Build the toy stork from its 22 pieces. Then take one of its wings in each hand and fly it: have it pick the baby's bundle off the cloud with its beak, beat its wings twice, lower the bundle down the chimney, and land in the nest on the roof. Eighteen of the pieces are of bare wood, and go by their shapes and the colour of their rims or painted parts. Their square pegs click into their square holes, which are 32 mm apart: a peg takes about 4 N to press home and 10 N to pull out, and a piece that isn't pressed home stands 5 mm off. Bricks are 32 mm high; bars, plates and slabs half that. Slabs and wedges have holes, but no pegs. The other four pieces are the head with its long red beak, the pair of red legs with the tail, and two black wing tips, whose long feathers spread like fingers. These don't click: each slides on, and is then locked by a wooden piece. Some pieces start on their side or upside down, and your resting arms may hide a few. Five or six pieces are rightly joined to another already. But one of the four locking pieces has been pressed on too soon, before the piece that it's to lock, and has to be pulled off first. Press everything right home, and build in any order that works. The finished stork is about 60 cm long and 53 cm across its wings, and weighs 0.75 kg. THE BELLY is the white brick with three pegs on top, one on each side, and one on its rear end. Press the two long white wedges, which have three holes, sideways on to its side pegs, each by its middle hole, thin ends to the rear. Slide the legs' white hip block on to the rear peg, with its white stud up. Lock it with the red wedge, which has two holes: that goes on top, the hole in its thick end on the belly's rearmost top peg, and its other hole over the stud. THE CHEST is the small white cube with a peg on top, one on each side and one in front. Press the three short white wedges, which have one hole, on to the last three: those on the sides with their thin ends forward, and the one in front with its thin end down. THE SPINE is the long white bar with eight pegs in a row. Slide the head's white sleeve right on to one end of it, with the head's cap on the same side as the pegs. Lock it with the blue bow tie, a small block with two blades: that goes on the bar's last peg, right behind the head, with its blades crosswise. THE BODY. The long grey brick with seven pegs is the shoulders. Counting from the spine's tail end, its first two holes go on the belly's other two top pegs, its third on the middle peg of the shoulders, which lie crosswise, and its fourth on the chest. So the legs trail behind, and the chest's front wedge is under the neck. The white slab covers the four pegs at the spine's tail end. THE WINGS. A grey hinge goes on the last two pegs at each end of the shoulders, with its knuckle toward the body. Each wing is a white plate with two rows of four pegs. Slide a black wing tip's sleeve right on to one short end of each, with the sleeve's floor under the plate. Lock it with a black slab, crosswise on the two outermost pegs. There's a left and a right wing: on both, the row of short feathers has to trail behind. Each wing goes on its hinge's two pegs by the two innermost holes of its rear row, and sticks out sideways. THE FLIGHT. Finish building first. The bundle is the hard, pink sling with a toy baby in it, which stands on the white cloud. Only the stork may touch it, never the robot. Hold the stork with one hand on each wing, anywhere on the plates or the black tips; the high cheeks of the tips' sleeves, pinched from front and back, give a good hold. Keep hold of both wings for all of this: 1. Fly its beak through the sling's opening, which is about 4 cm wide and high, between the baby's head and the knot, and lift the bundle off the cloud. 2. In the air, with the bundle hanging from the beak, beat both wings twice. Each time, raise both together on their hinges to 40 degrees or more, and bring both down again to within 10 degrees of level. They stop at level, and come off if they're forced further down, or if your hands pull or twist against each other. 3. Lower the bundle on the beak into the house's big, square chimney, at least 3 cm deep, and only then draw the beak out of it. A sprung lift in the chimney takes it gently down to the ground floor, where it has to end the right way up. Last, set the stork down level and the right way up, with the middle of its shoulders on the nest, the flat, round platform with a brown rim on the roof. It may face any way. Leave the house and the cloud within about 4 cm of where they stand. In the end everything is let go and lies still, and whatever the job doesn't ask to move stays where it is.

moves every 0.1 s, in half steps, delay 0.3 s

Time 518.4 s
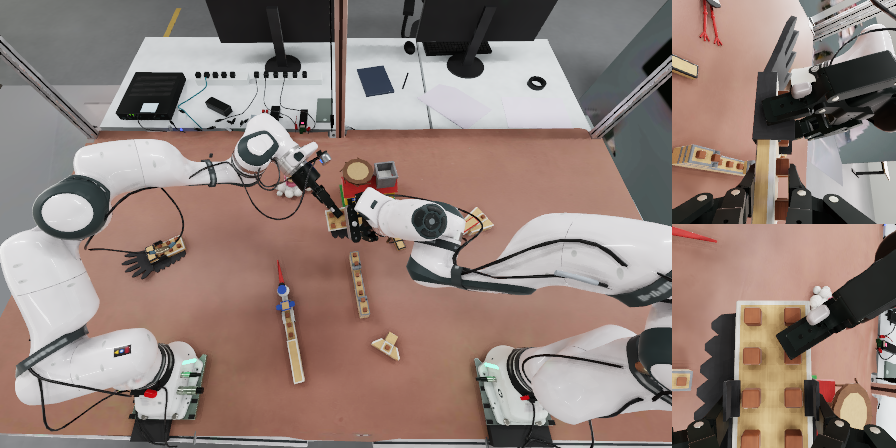C564 R512696358464582545483447583071e616590268 L501693355566545440511415448027e367628324

hold
hold
hold
hold
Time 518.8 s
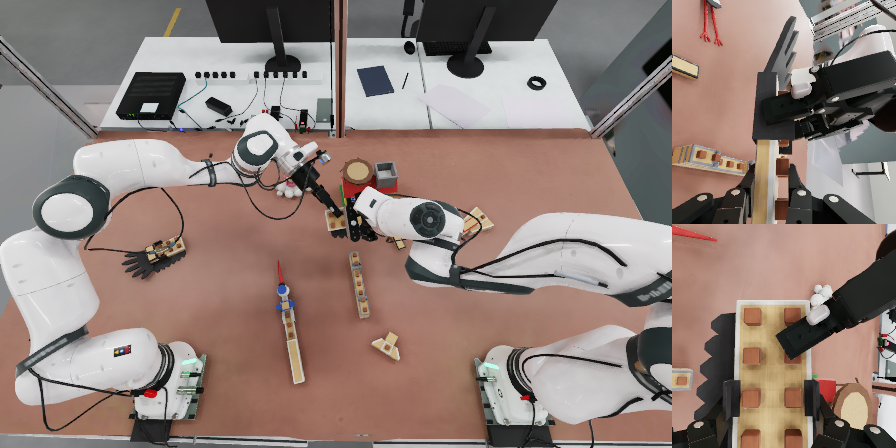C564 R512696358465582545483447583071e616591268 L501693356566545440511415448027e367628324

hold
hold
L500500498500500500519
L500500498500500500519
L500500498500500500519
